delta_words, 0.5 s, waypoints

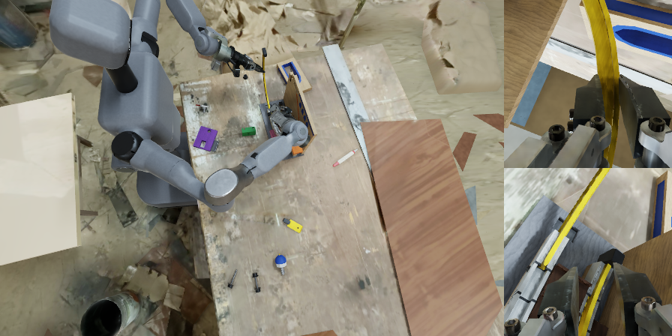R 132 965 557, -10 68 73, 59 -55 59, 26. L 60 922 745, 83 56 -1, -23 36 90, 13. Camera 1088, 1 96 26, 100 -1 0

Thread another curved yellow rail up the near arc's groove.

R right 0 open 1 L right 1 down 14 near 5 tipnear 4 tipright 1 close 13
